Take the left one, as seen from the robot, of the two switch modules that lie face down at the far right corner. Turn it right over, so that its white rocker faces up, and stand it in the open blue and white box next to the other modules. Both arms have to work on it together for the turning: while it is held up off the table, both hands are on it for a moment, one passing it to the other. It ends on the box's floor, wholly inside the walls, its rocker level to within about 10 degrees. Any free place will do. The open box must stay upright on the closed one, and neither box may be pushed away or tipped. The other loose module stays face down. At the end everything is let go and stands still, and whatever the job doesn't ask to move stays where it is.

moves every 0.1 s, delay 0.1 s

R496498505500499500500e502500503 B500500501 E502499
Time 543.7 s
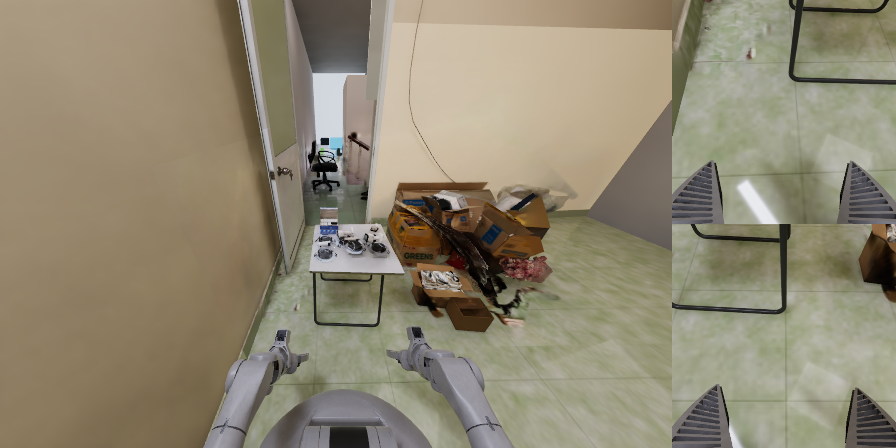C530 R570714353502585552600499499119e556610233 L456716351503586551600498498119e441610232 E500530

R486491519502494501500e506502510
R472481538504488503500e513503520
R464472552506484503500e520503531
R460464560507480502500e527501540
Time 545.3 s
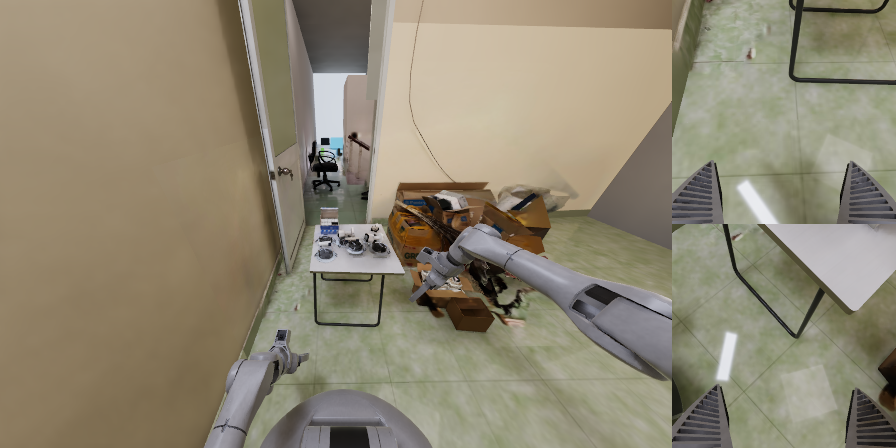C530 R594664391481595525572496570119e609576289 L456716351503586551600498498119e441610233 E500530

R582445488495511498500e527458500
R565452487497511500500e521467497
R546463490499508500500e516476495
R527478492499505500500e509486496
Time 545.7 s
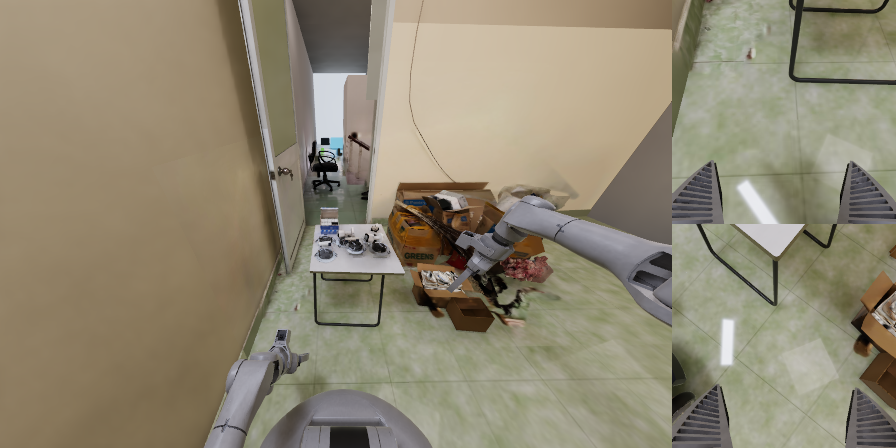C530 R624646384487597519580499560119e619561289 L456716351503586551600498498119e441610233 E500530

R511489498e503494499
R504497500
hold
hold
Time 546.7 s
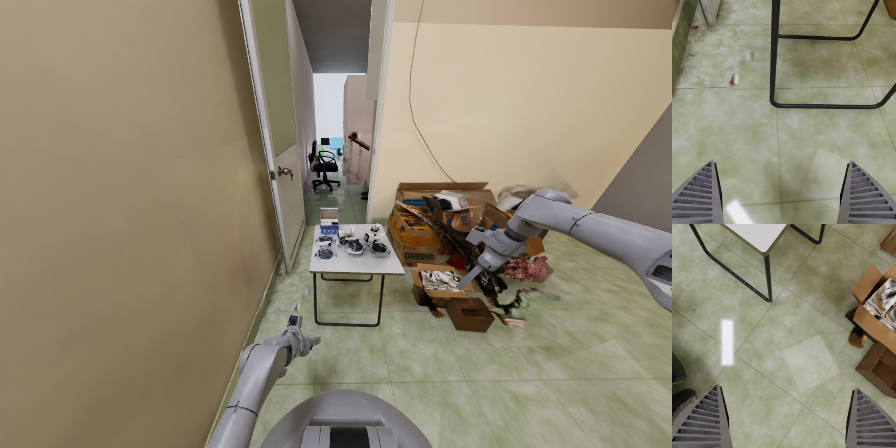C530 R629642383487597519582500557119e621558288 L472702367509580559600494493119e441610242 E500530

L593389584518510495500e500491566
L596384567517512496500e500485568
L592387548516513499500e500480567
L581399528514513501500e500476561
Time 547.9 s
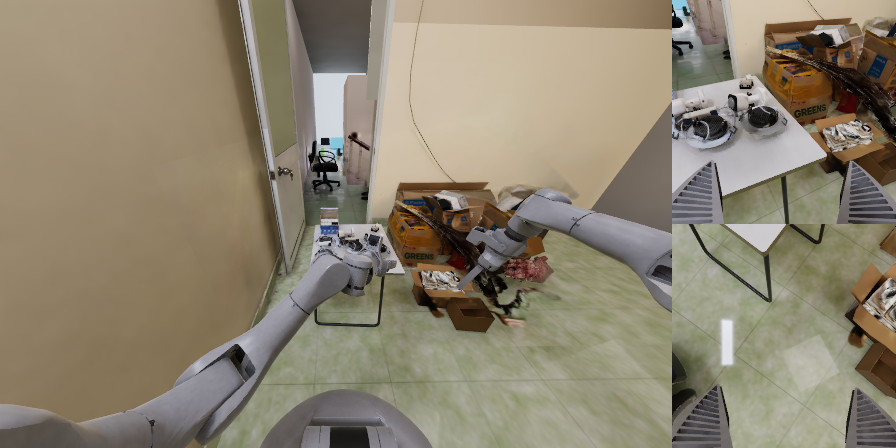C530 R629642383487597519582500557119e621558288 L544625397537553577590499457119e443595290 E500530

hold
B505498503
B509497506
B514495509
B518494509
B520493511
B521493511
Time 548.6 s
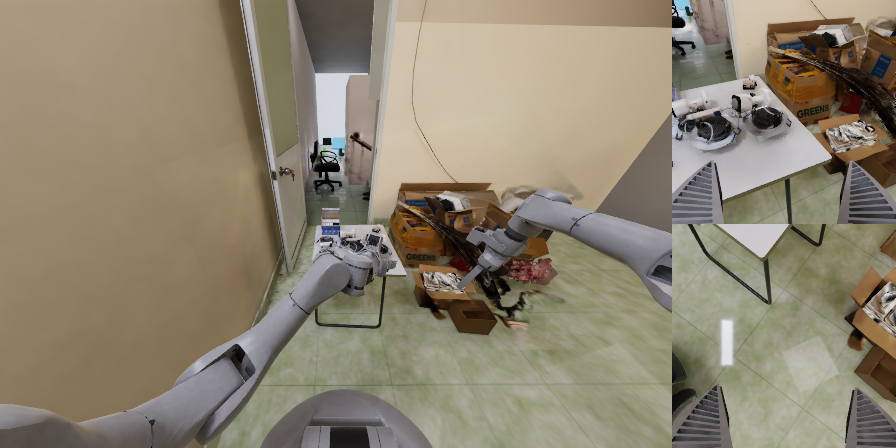C530 R627642381487597519582500557119e620558286 L543625395537553577590500457119e441595288 E500530

B521493511
B521493510
B521493510
B521493511
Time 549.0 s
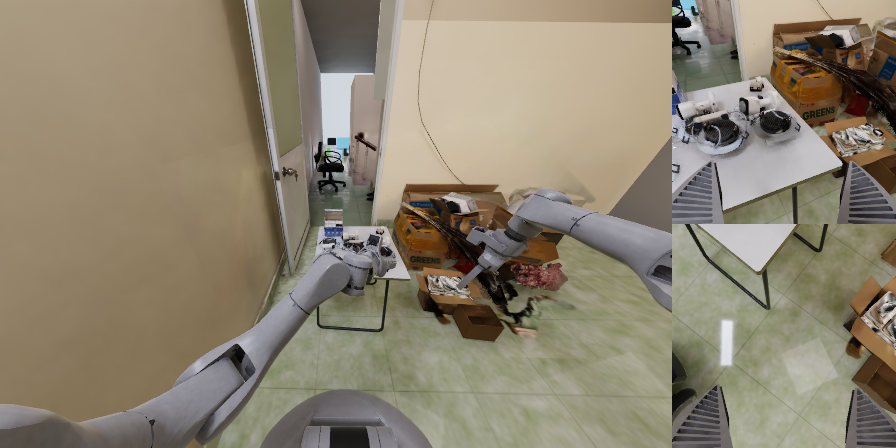C530 R628641381487597519582500557119e620557287 L543625396537553576590500457119e442594289 E500530

B520492511
B520492511
B520492510
B521493510
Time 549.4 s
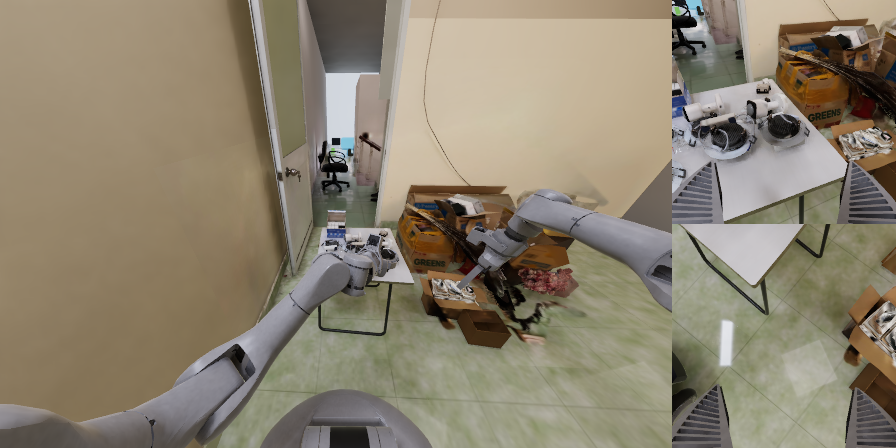C530 R627639383487597519582500557119e620555288 L542622397537553577590500457119e441592289 E500530

B521493510
B521493511
B521493511
B521492511
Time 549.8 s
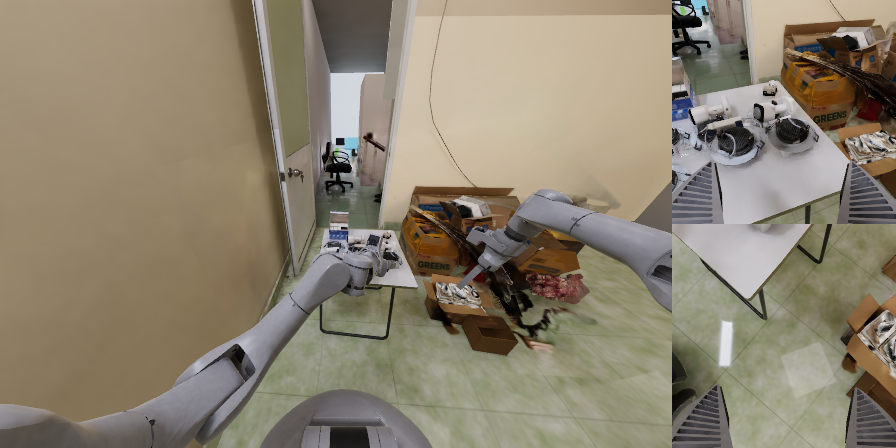C530 R628641383487597519582500557119e620556288 L543624397537553577590500457119e441593290 E500530

B521492511
B521492510
B521492510
B520493510
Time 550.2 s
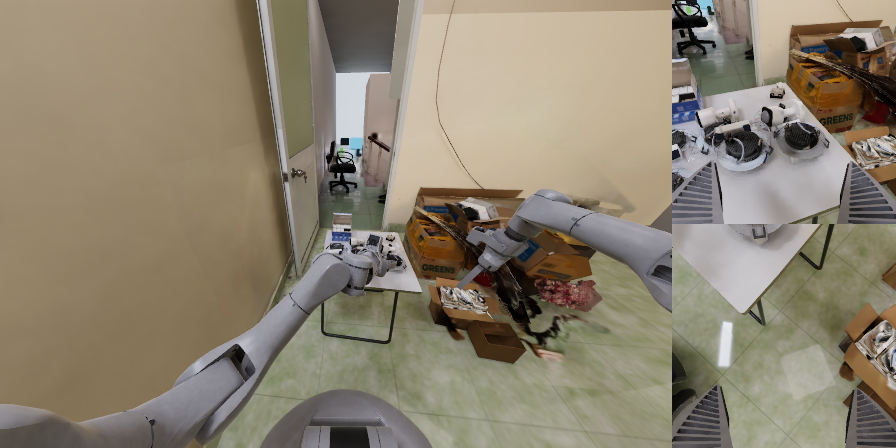C530 R627641383487597519582500557119e620557289 L542624397537553577590500457119e441594290 E500530

B520493511
B520493511
B520493511
B521492511
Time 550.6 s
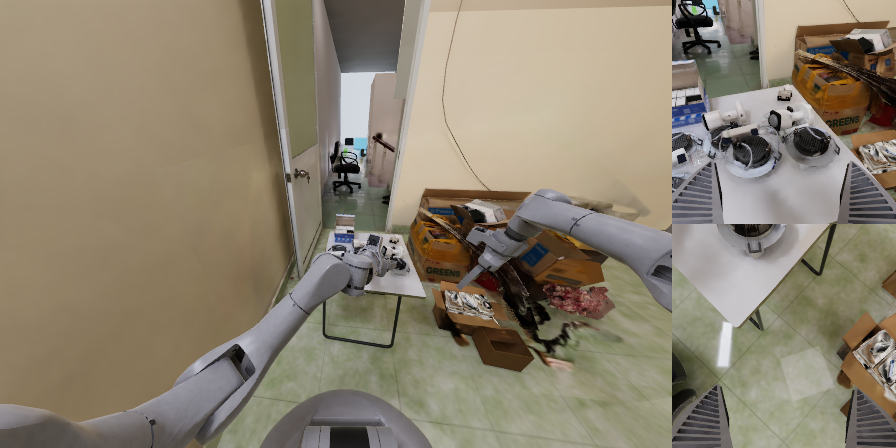C530 R627638382487597519582500557119e620554288 L543621396537553577590500457119e442591289 E500530

B521492510
B521492510
B521492510
B521493511
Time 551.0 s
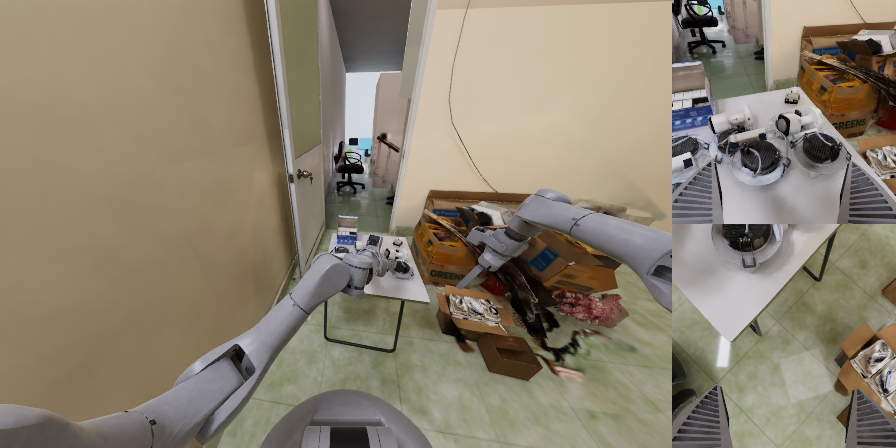C529 R629643384487597519582500557119e621559290 L544626398537553577590500457119e443596291 E500530

B520493511
B520493511
B520493511
B520492510
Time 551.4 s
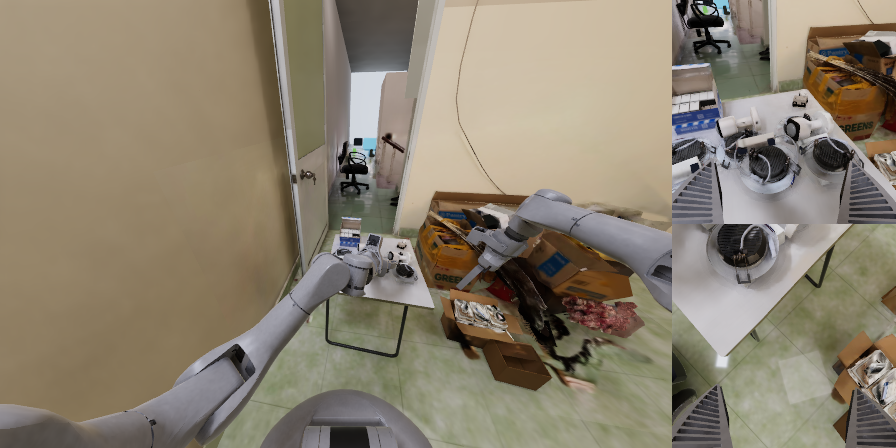C531 R622642379487597519582500557119e615558284 L537626393537553577590500457119e436595286 E500530

B521492510
B521492510
B521492511
B521492511
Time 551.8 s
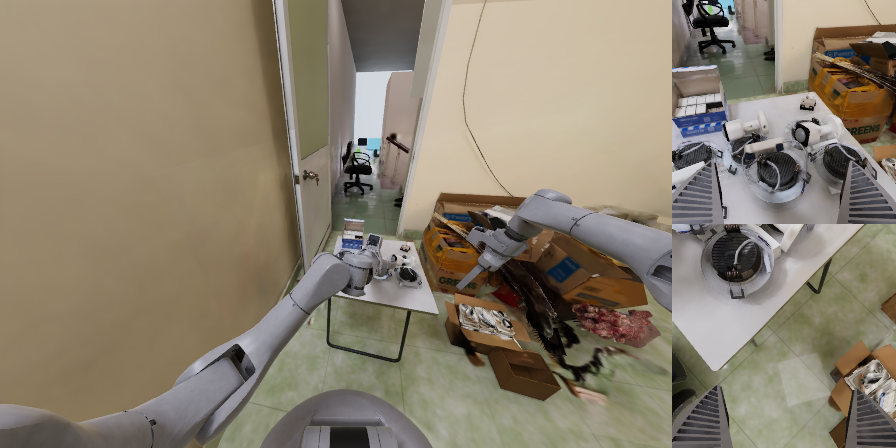C530 R627640386487597519582500558119e620556292 L542623400536553577591500458119e442593292 E500530

B520493511
B520493511
B520493510
B520492510
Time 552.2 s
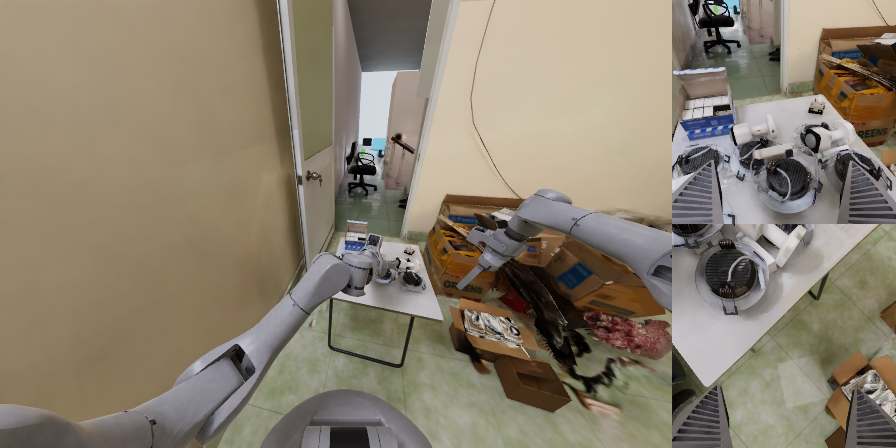C530 R628637381487597519583500556119e620553286 L543620396538553576590500456119e441590290 E500530

B521492510
B521492511
B521492511
B521492511
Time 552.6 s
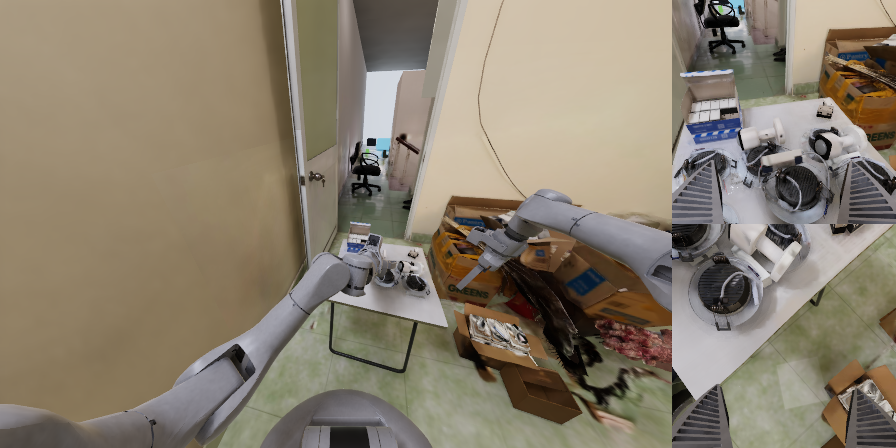C530 R624643384487597519582500557119e616559290 L539626398537553577590500457119e438595291 E500530

B520492510
B520492510
B520493511
B520493511
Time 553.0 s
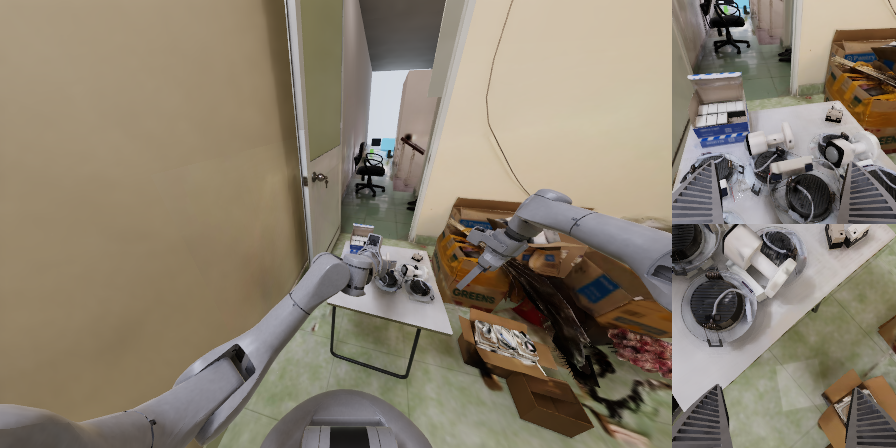C531 R628645381487597519582500557119e621561286 L543628394537553577590500457119e443598287 E500530

B521493511
B521492510
B521492510
B520492510
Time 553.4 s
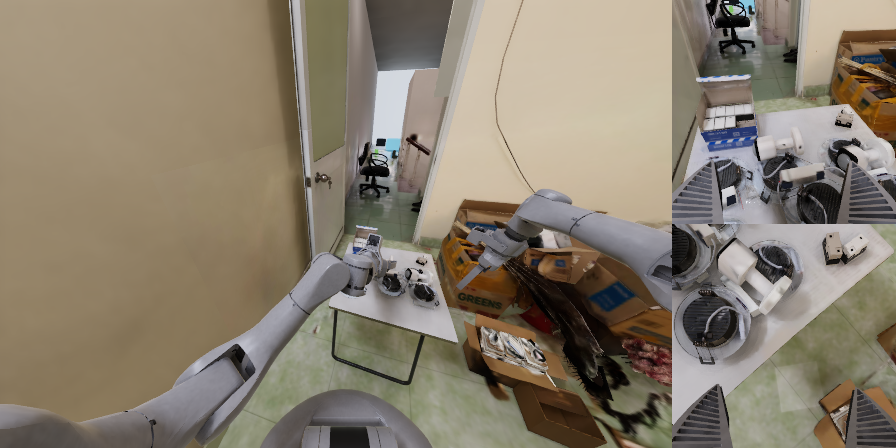C531 R627647385487597519582500557119e620563291 L542631400537553577590500457119e441600293 E500530

B520492510
B520492511
B520492511
B521492511
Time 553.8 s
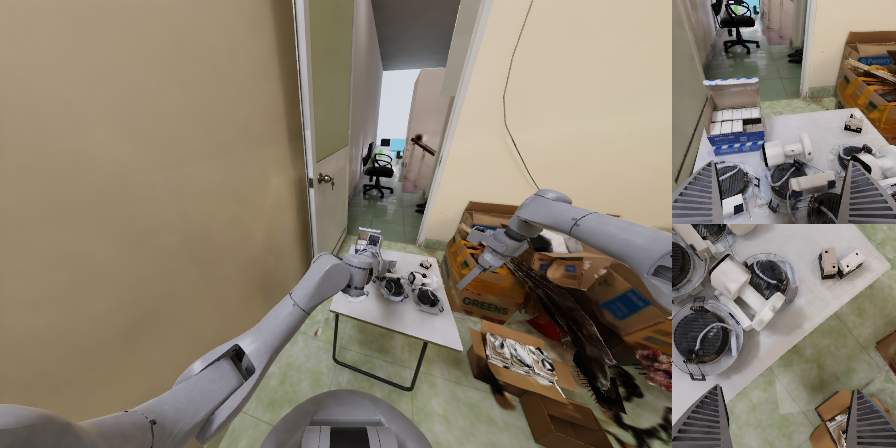C530 R626644382487597519583500556119e618560287 L541627397537553576590500456119e440597290 E500530

B521492511
B521492510
B520493510
B520493510
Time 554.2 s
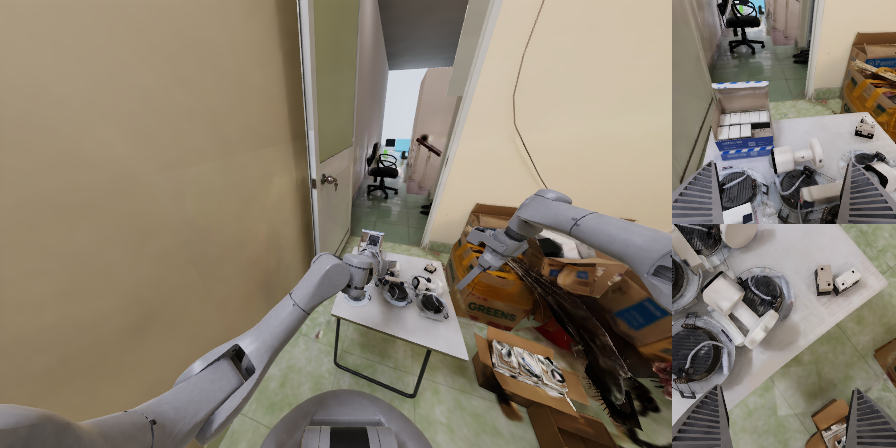C530 R626643381487597519583500556119e618559286 L542627396538553576590500456119e439596290 E500530

B520493511
B520493511
B521493511
B521493511
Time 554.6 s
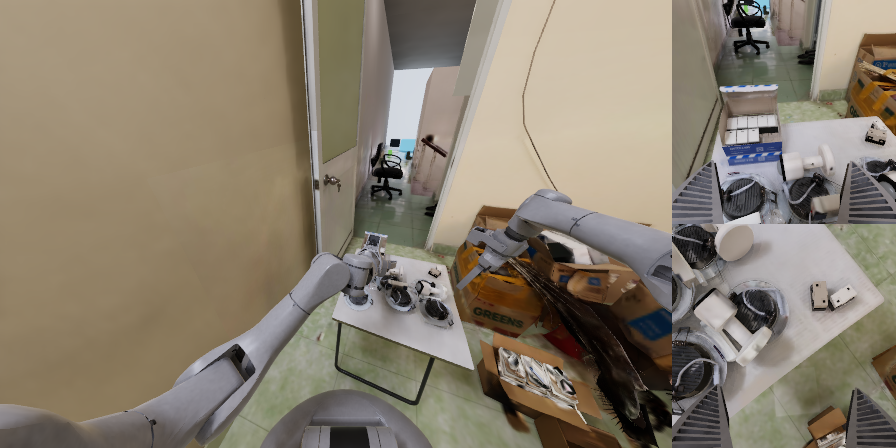C531 R631639381487597519582500557119e624555287 L546622395537553577590500457119e445592288 E500530

B521493511
B521493510
B520493510
B520493510
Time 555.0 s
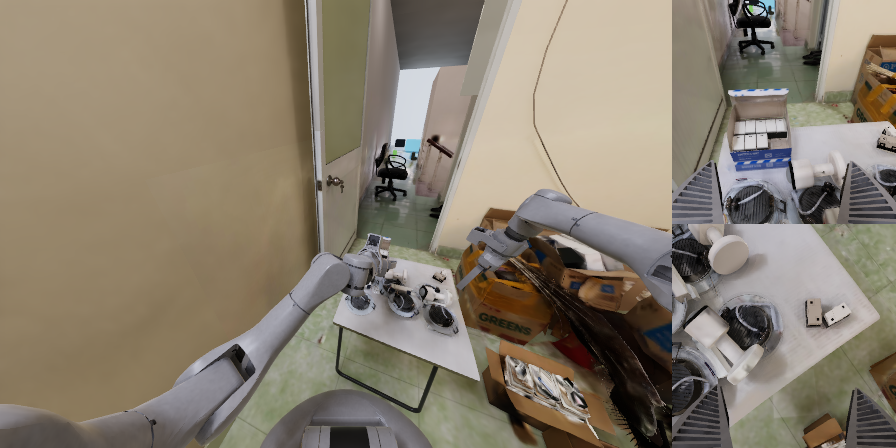C530 R627638386487597519582500557119e619554291 L542621400536553577590500457119e441591292 E500530

B520494511
B521494511
B521494511
B521494511
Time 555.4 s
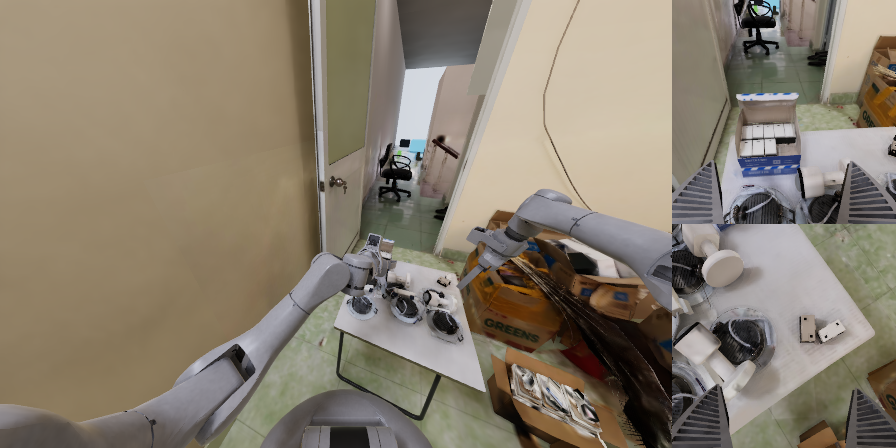C530 R629641386487597519581500559119e624557291 L544624399535553577591500459119e445594290 E500530

B521494510
B521494510
B521495511
B521495511
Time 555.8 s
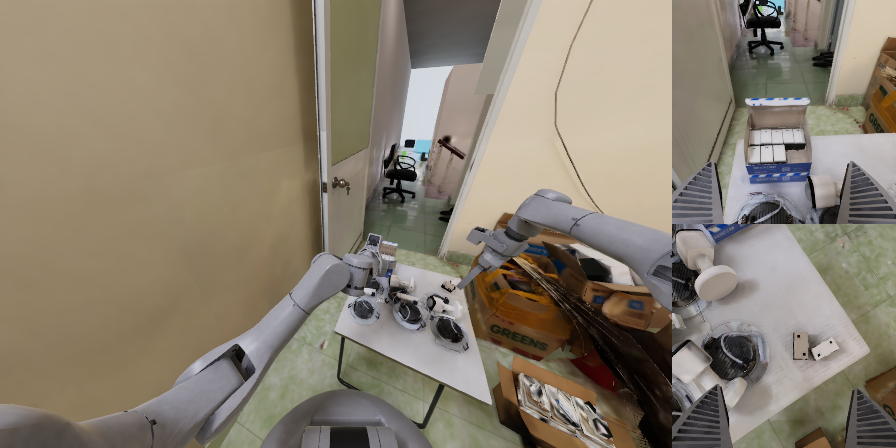C530 R632638381487597519582500557119e624554287 L547621396537553577590500457119e446591289 E500530

B521495511
B521494511
B521494510
B517496507
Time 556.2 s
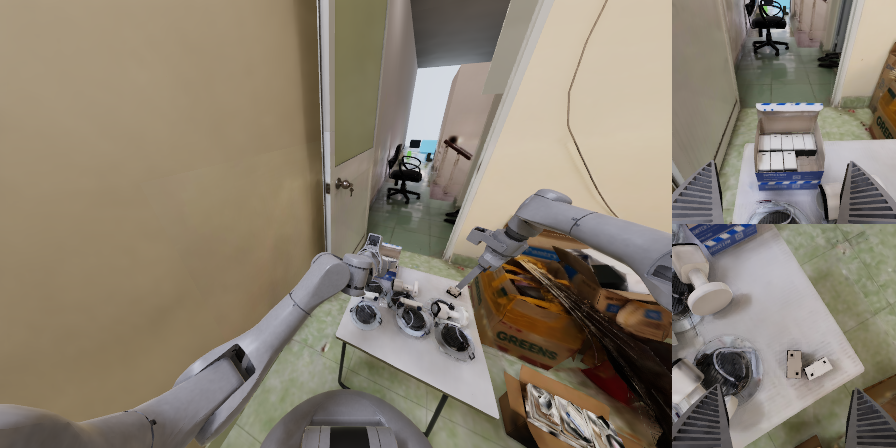C530 R629643381487597519582500557119e621559286 L544626395537553576590500457119e442596288 E500530

B512497504
B508499502
hold
hold
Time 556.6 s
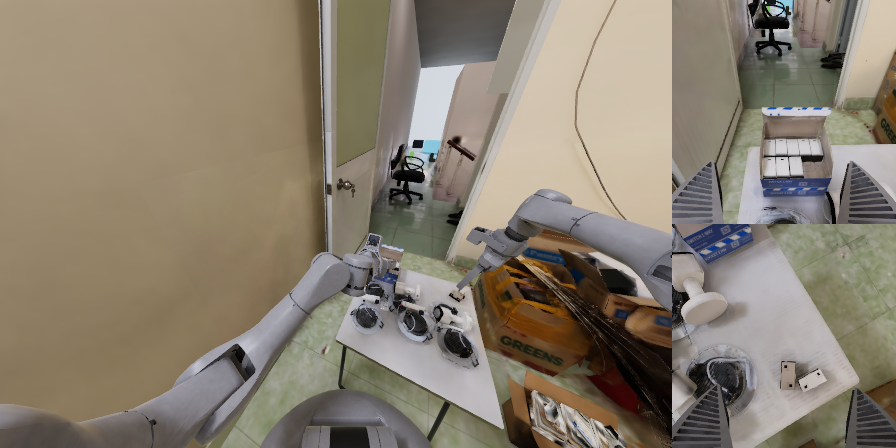C530 R629644379487597519582500557119e621560284 L544627393537553576590500457119e443597287 E500530

hold
hold
R499504501500500500460 L504499496497501496460
R498509503499500500460 L508497492494502493460
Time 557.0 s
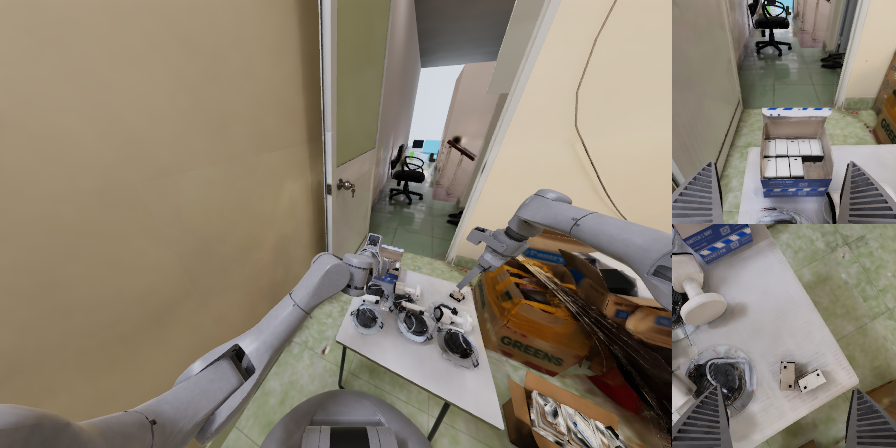C530 R629644379487597519582500557109e621560284 L545627393538553576590498456109e443597286 E500530

R498512503499500500460 L510497490493502492460
R497508503500500500462 L510498491494502493467
R498508503500500499472 L510498490494502493477
R497511502499500500494e497498505 L511497489493502492500
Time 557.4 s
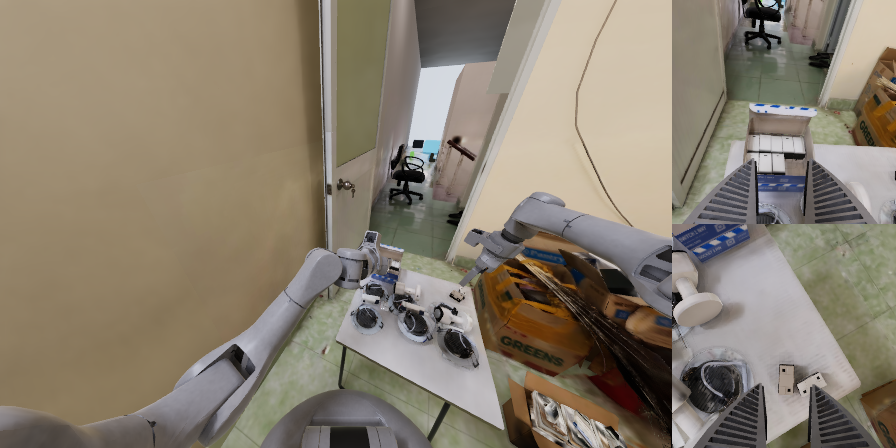C530 R629647380488597519583500556039e620561286 L547626390545555570588486455043e443597285 E500530

R497513502e497498506 L512497488493503491500
R499502508 L509498491494502493500
R498505505500500500500 L508499491494501494500
R497509504 L510498490493502493500e497499501
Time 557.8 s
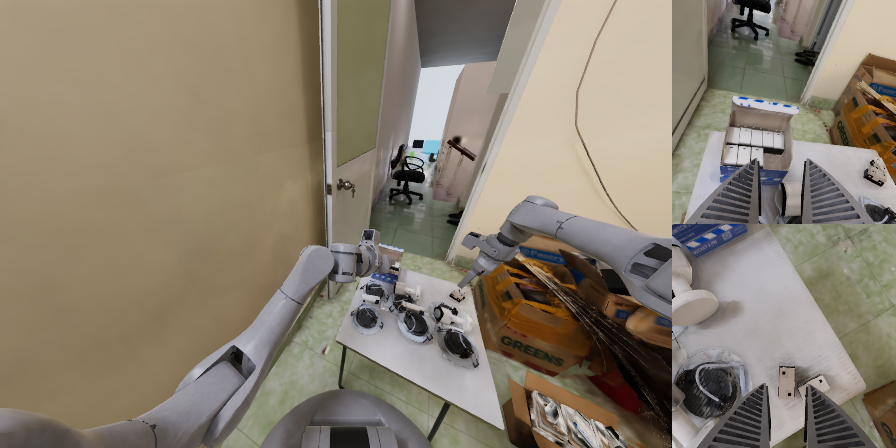C530 R629651381488598517583500556035e618561288 L551624386553556564585473454041e443598284 E500530

R497509504500500499500 L510498490493502492500e495498502
R498508503 L504497497495500494500
R498509501 L504498496495500494500
R499509501499501500500 L506498494495501494500
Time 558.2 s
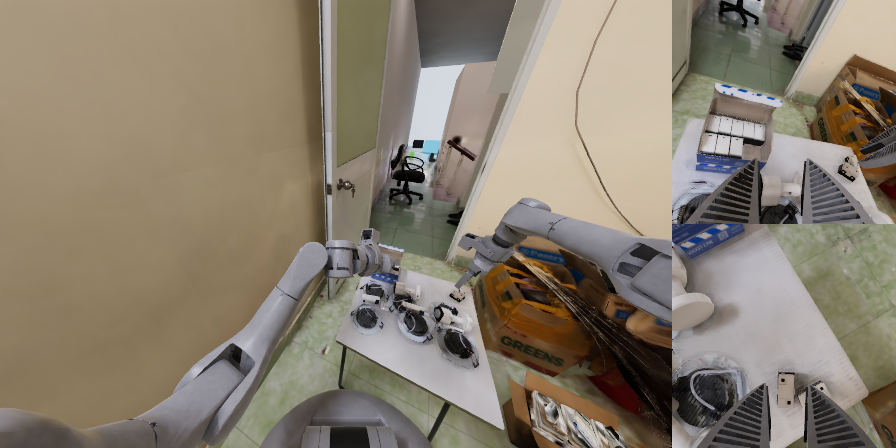C530 R628654382489598517583500556035e616562290 L555623382560556557580461455041e443598284 E500530

R498509501 L507499493495501494500
R498508501 L507499494496501495500
R499507501e497497504 L506499494496501496500e494497503
R499507500499500499500e498497504 L506499494496501496500e493496504
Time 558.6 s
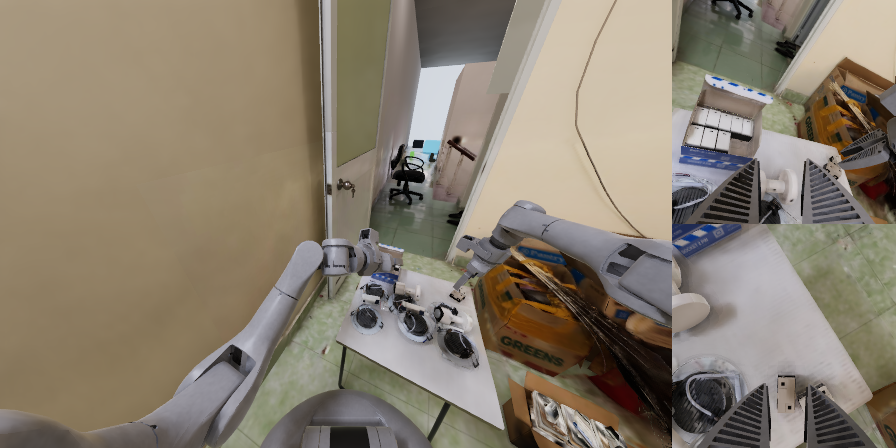C530 R627657382489598516583500555035e615563291 L558622379565555553576452456041e443599284 E500530

R499500505 L500499501498500497500
R498500505 L501499500498500497500
R498503502 L502499499498500497500
R498503502 L503498499498500497500
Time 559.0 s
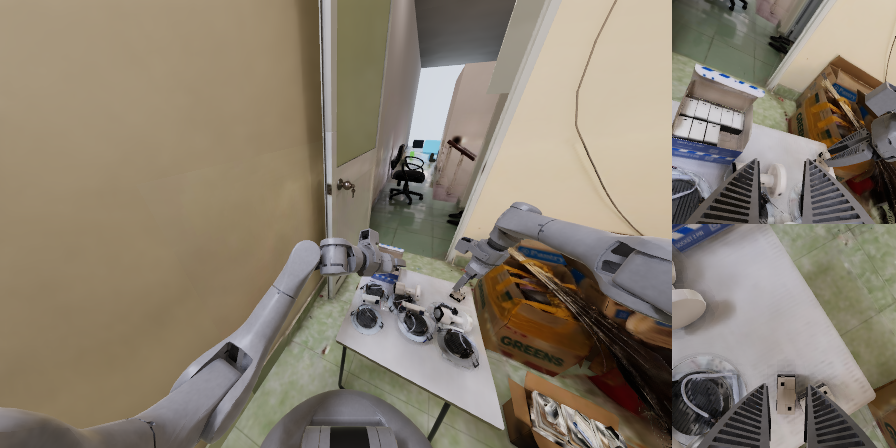C530 R627658383490598516584500555035e614562292 L559622378568554550574448457041e441598284 E500530

R498504501 L503498498498500497500
R499504501 L503498498498500497500
R498504500 L503499498498500497500
R498504500 L503499499498500498500e497498502
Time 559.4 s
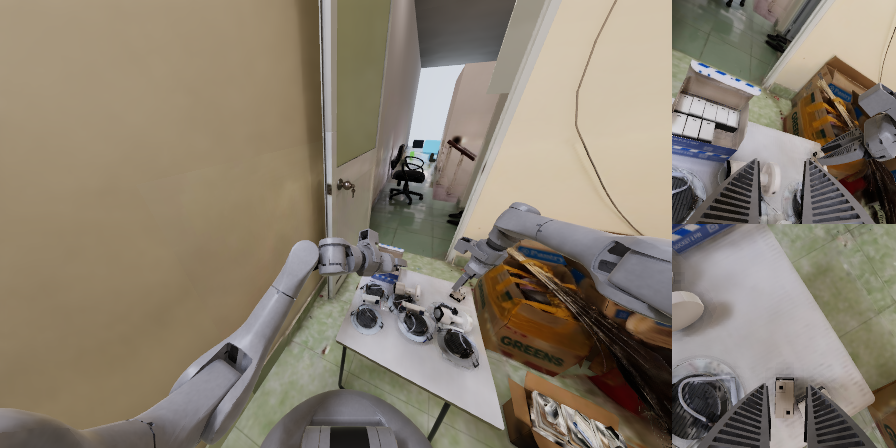C530 R627659384490598516584499555035e613563293 L560621377569553548572445458041e441598284 E500530

R498504499 L502499499498500498500e496497503
R498505499 L500499501498500498500
R499505499 L501500500
R498504500e497498504 L501499500499500498500
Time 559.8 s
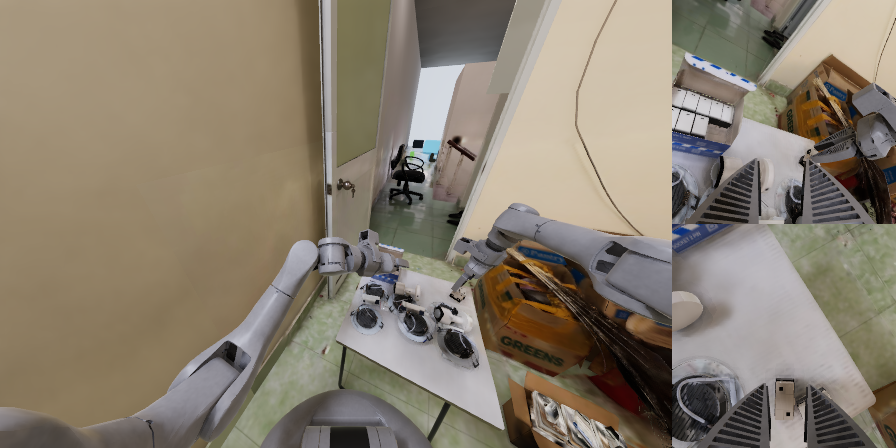C530 R627659384490598516584499555035e613563293 L561621376571553546570442459041e440597285 E500530

R498504500e497497504 L502498500
R499500503500500500500 L501499500498500498500
R499501503 L501499499498500497500
R498502502 L501499499
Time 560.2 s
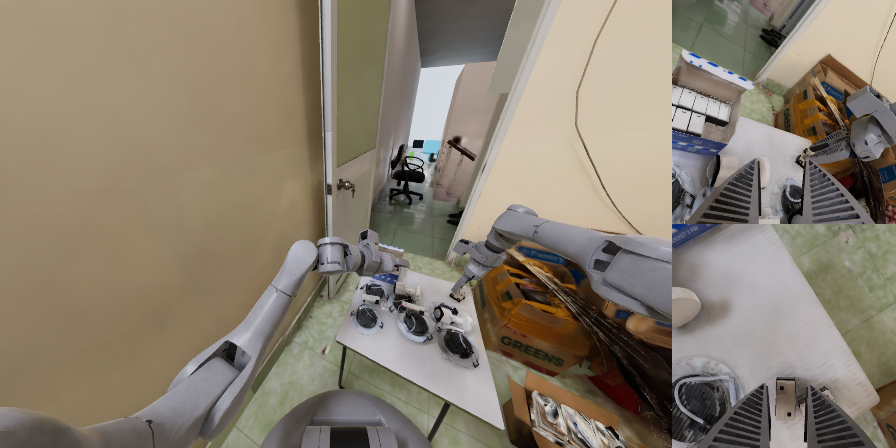C530 R627661384490598515584500555035e612563293 L561621375573552545569440459041e440597285 E500530

R498502501 L502499499498500498500
hold
hold
hold
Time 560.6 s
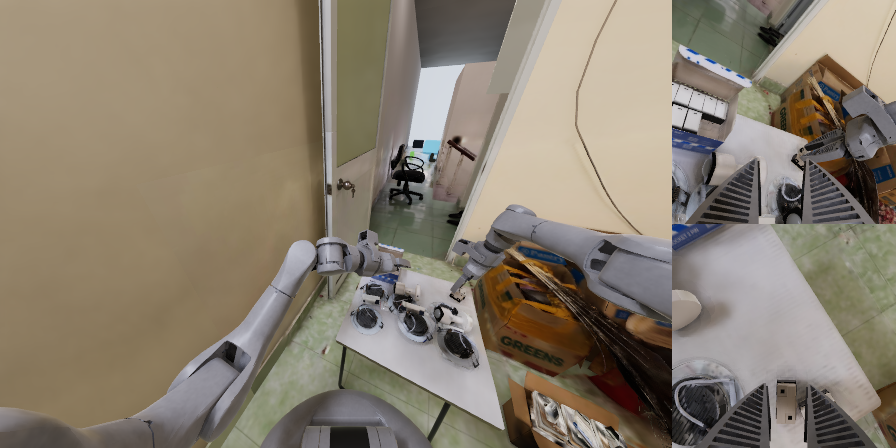C530 R627661384490598515584500555035e611563294 L562621375574551544567438460041e440598284 E500530

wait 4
R500507501
R499512501
R498513500
R498513500
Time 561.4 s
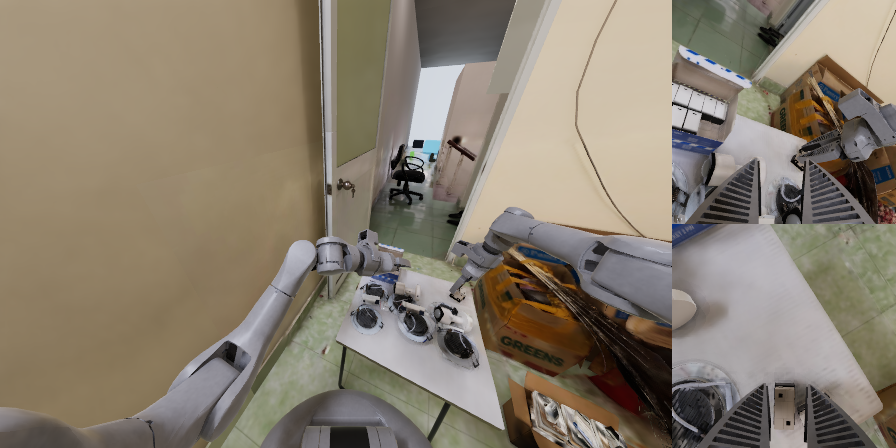C530 R627664385490598516584500555035e610564295 L562620375574551544567437460041e440598284 E500530

R498514501
R498509500
R498504499
R499501499499500500473
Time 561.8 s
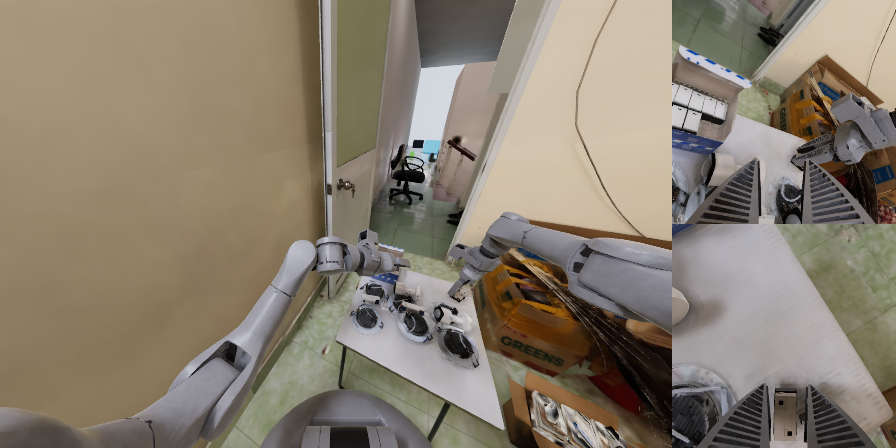C530 R626668385490598516584500555035e607566296 L562620375574551544567437460041e440598284 E500530

R499501499499500500473
R500499501500500500489
R500499500500500500489
R500499500500500500489
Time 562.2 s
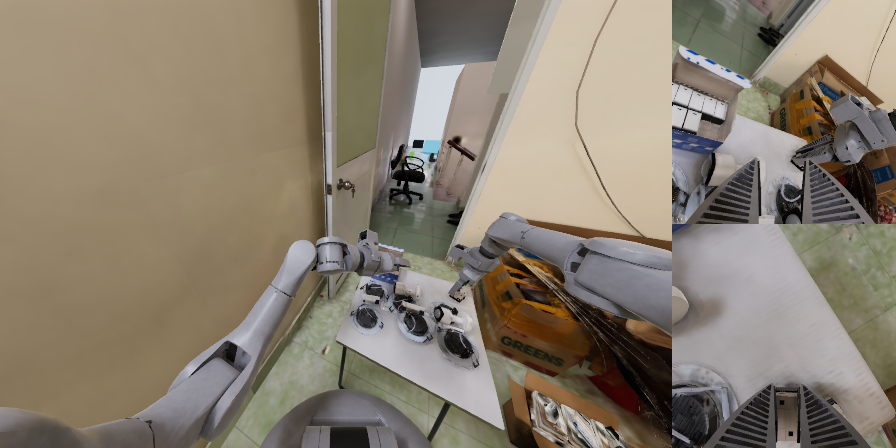C530 R626668385490598515584500555021e607566296 L562620375574551544567437460041e440598284 E500530

R500494500 L500500500499500499500
R500488500 L500500500498500497500
R500484500 L501500499497501497500
R499484500 L500501499497501497500
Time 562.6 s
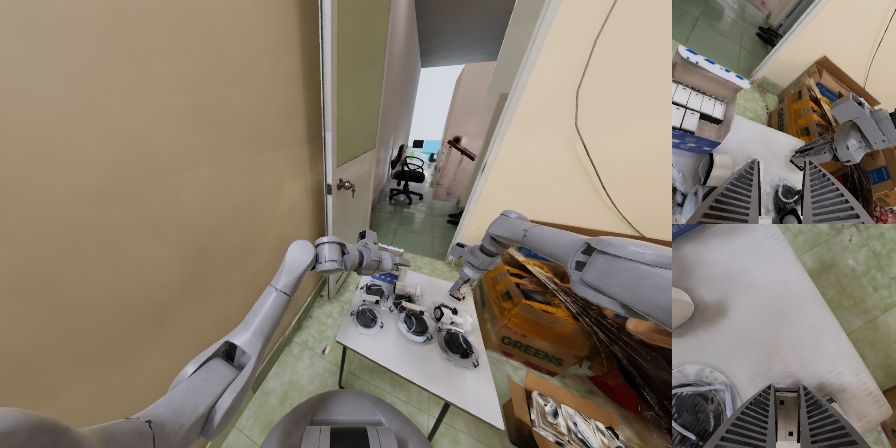C530 R626665385490598515584500555021e608565296 L562620375575550543566435461041e440598284 E500530

R499484500 L500501500497501497500
R498484500 L500501499497501497500
R499489500
R497490499500501501490 L500501500499501498500e494497502
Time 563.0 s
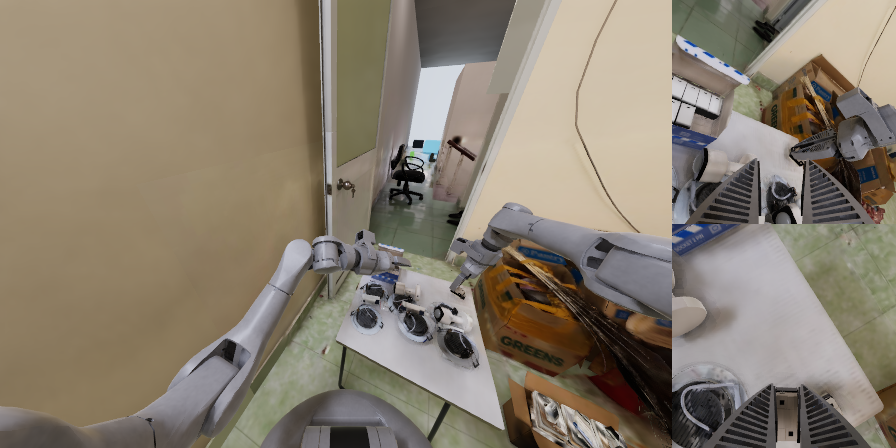C530 R625660385490598515584500555021e611562295 L562620375577549540563431463041e439597285 E500530

R494489499 L500501500498501497500e493497502
R492487499500501502490 L498501501498500498500
R490486500 L499500501498500498500
R491485499501501502490 L499500501498500497500
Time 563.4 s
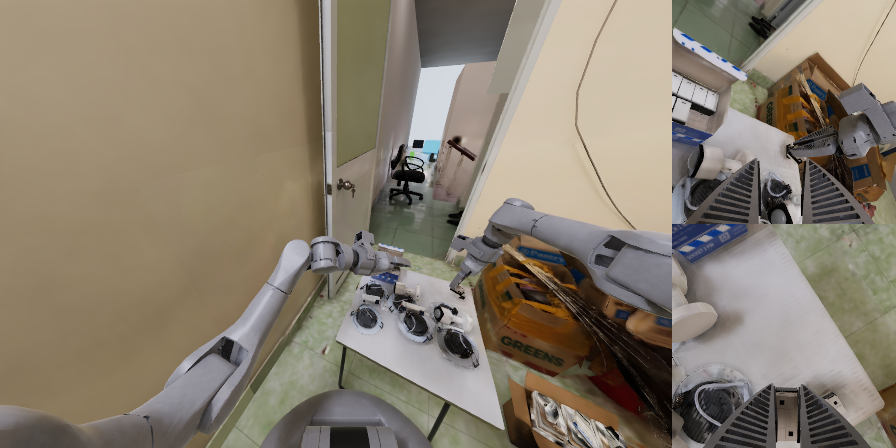C530 R623656384489598515584501554021e613561294 L562620374579548538560428464041e438597285 E500530

R493488500
R495490499500502502490 L498501501498500498500
R492488500500502504490 L499501501497500498500
R490486500500502504490 L499501501498500498500
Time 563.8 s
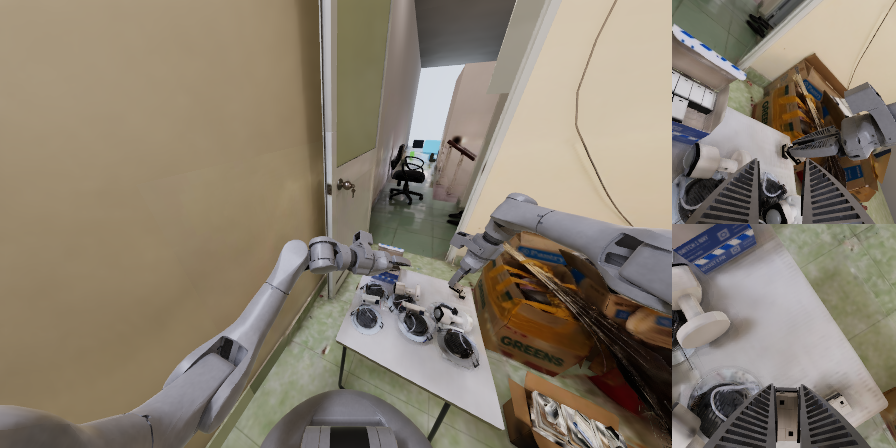C530 R620652383486598515585504553021e615559292 L562620375581546537558426466041e438596286 E500530

R490486499500502504490 L499501500498501498500
R489486499500502504490e506490498 L499501499498501497500
R493489500500502503490e505490499
R494487502501503504490 L499502500498500498500
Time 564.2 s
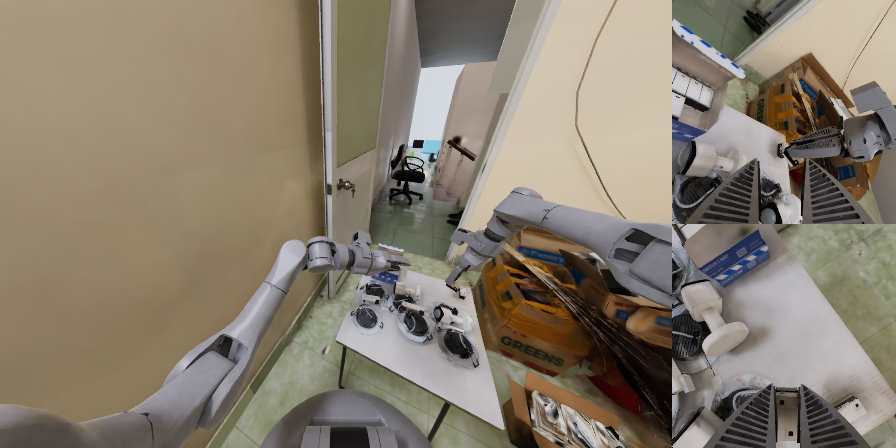C530 R615648382481597515585509551021e616557292 L562620375583544535555423467041e437596286 E500530

R490489500501504506490 L499502500497501497500e494496504
R489490498500504507490 L499501500497501497500e494495504
R489493496499504507490 L498501502497500498500
R492495497499503506490
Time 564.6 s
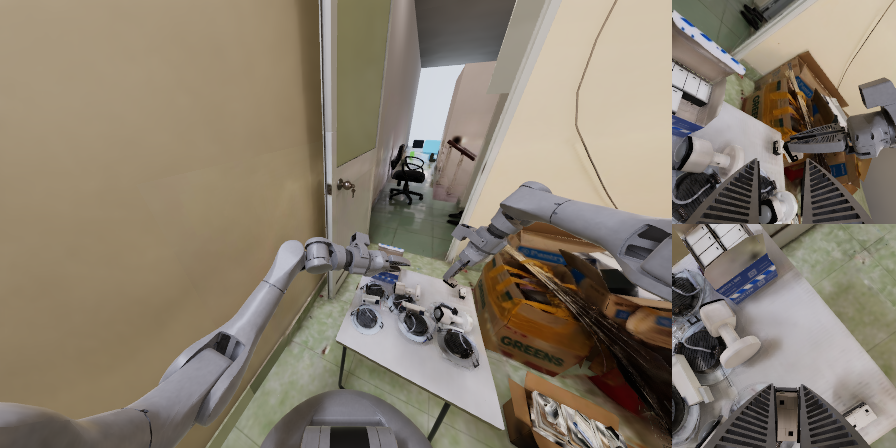C530 R611643383474595517587515547021e618555291 L562620374585542532552420470041e436595287 E500530

R491496497499504507490 L499500501498500497500
R488494497500505510490 L499499501497501496500
R488494496500506511490 L499501501496501496500
R493498496499505507490 L499501501498501497500
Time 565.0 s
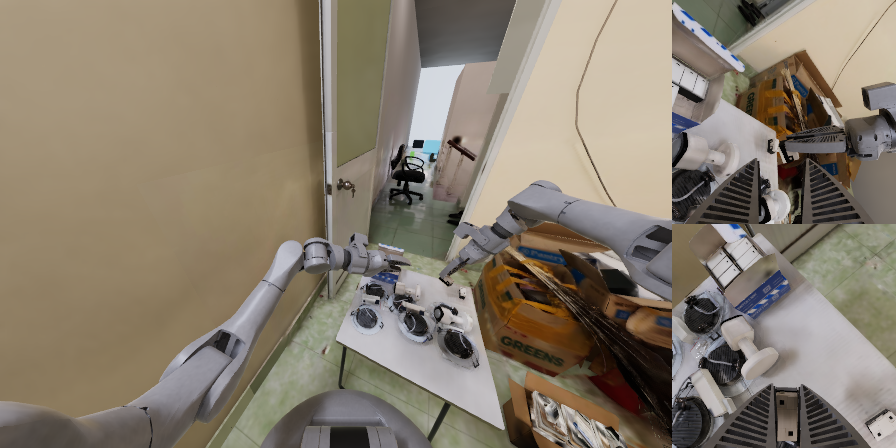C530 R606640382464591519587525542021e618555290 L563620374587540530548417473041e436594287 E500530

R493498496499505508490 L499501500498501497500
R489495496499506511490e505498495 L498502500497501497500
R490496496499506511490e505498494 L498502500496501497500
R492490502501507512490 L499500500496501495500
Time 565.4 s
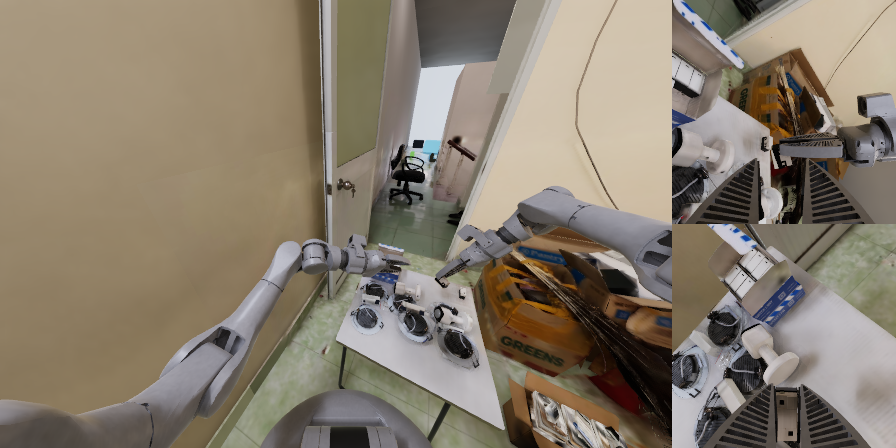C530 R602639380453586520585538535021e620556288 L563620374589537527543413475041e435593289 E500530

R490490500500508514490 L499500500495501494500
R494497496499506510490 L498501500496501497500e494493505
R493497497499506510490 L498501500497501496500e494492507
R489494498500507514490 L497501503496501495500
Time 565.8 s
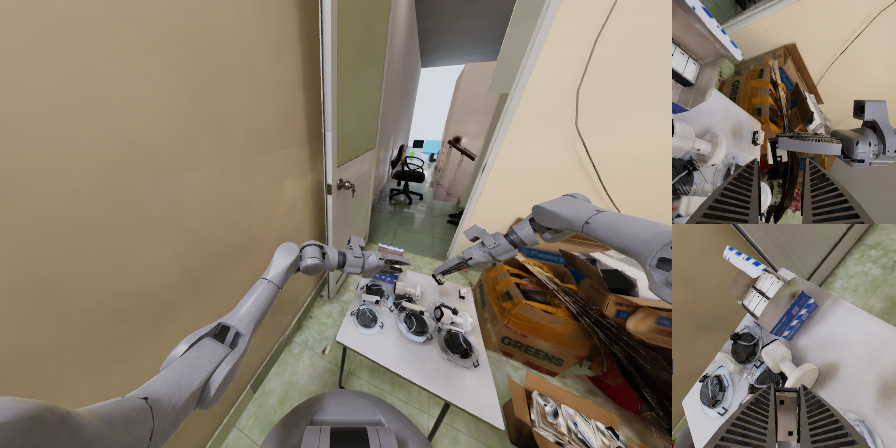C530 R598635380442577525581552528021e621557286 L563620374592532523537409480041e435592290 E500530

R493498497500505510490 L497502503497500497500
R494499496499506511490 L499500500496501496500
R490494498499508515490 L500500499495502494500
R491497496499509517490 L500502500494502494500
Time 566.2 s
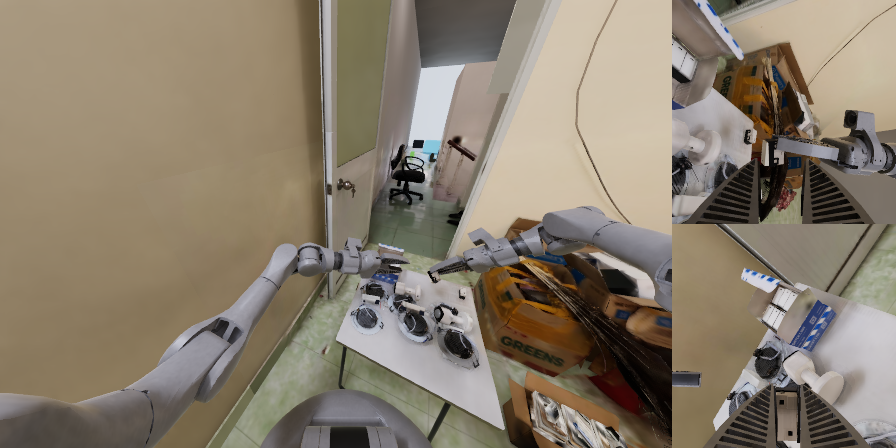C530 R593632380431566531572566521021e622560283 L562619375594527520530406485041e434590292 E500530

R490497496499510517490 L501501499495502495500
R491498495498510517490 L501501499495502494500
R493500494498509516490 L500501499495502494500
R493499495499509516490 L500502499494501495500
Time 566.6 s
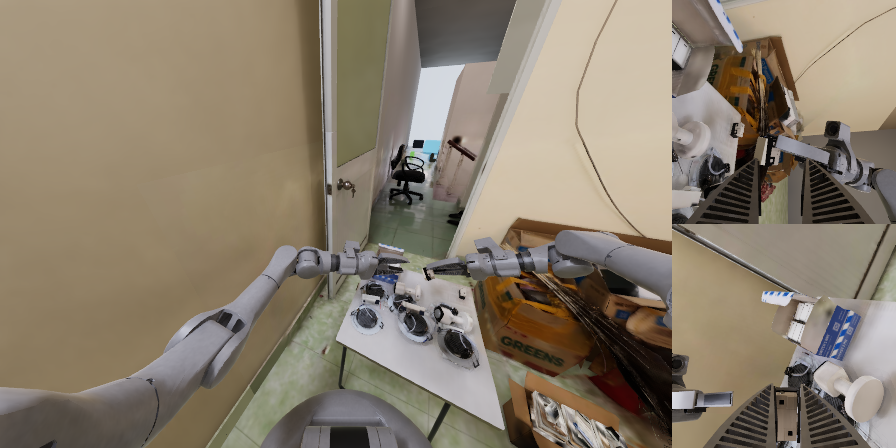C530 R588629380422547541556582512021e623565278 L562619374597519516521403492041e435587296 E500530

R492499495499509516490 L501501499494501495500
R497503494498505509490 L501500499497501496500e499488511
R496503495498504509490 L500501499498501498500e498488510
R494496499500506512490 L494501507499499498500
